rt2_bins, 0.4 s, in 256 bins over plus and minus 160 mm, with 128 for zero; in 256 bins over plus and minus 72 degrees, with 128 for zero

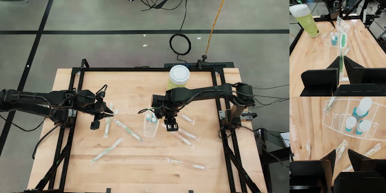R -9 -108 108, -18 10 -98, 98 11 -17, 29. L -5 172 191, -4 -76 -65, -100 6 -1, 8. Camera -294 -10 1035, 42 2 -91, 2 -100 -2

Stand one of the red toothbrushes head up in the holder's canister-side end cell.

0 99 93 115 118 113 71 166 128 128 128 128 128 128 255
